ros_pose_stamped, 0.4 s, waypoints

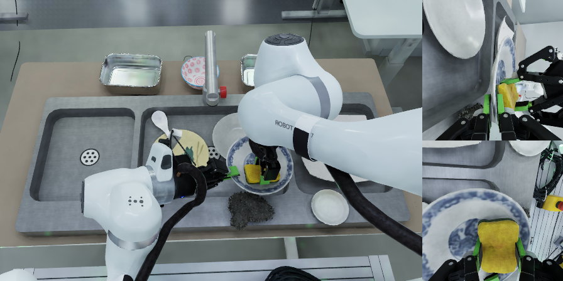R 310 -143 128, -33 0 -94, -94 -10 33, 44. L 313 -71 124, 29 -88 -38, 12 -36 93, 7. Camera -4 4 878, 48 -3 -88, -4 -100 2
right_pose: {position: {x: 0.3098, y: -0.1429, z: 0.1281}, orientation: {x: 0.730, y: -0.662, z: -0.123, w: 0.114}}
right_gripper: {position: 0.0444}
left_pose: {position: {x: 0.3135, y: -0.0706, z: 0.1241}, orientation: {x: 0.819, y: 0.133, z: 0.086, w: 0.552}}
left_gripper: {position: 0.0075}

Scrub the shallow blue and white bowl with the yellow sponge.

right_pose: {position: {x: 0.2992, y: -0.1446, z: 0.1372}, orientation: {x: 0.736, y: -0.664, z: -0.092, w: 0.092}}
right_gripper: {position: 0.0047}
left_pose: {position: {x: 0.3152, y: -0.0695, z: 0.1242}, orientation: {x: 0.819, y: 0.135, z: 0.088, w: 0.551}}
left_gripper: {position: 0.0001}
